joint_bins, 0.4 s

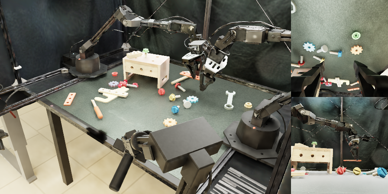R joints -1 -42 49 1 62 -11, -3 -248 166, -5 36 -93, -98 -20 -3, 57. L joints 20 46 -44 -3 77 24, 201 -95 86, 1 -22 -97, 100 -3 2, 25. Camera -792 -642 604, 65 57 -50, 65 -76 -1

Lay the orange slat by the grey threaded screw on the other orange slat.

128 128 128 128 128 128 255 118 83 163 127 141 142 64
